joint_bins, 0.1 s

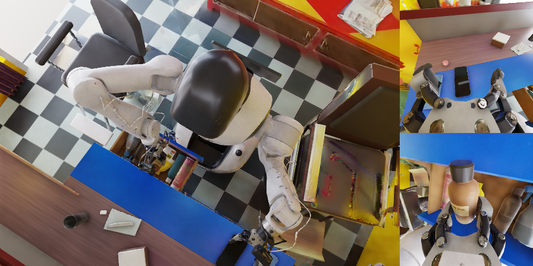R joints -134 57 98 -139 56 15 -27, 304 -155 883, 44 37 -82, 26 -93 -28, 53. L joints 85 -85 -124 -128 51 -32 -63, 452 348 1082, 93 -25 -26, -25 -97 1, 120. Camera 284 68 2112, -17 -10 -98, -49 87 0

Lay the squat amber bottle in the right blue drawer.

128 125 125 130 129 128 138 28 128 128 128 128 128 128 128 255
